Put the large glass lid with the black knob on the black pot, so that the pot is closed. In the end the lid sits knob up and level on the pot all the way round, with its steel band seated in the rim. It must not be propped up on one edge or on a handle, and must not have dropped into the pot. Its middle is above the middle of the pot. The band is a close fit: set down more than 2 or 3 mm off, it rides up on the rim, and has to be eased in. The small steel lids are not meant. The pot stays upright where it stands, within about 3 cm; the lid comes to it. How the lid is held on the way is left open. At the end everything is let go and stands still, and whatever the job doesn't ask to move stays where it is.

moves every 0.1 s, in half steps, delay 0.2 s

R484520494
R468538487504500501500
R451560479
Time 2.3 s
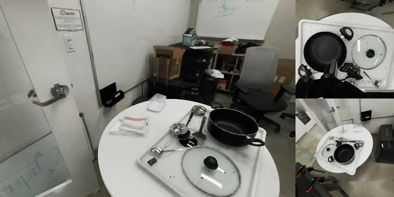C529 R626513377502598481443486419089e685439287

R440574474
R437576470504502501500
R437576470505504503500
R437576470505504503500
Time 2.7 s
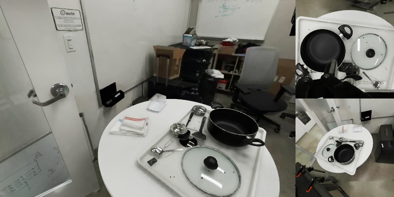C529 R620521375503598483444488418089e683438287

R439572472505504505500
R439574472505504505500
R439576472503504505500
R442574473503504503500
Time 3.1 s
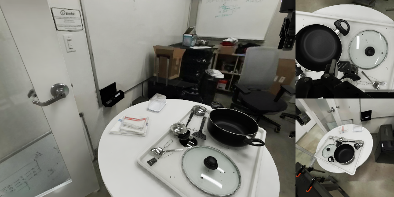C529 R611532371503599486444490418089e680438289

R442576473503504503500
R442578475503504503500
R444576475503504503500
R444578475503504503500
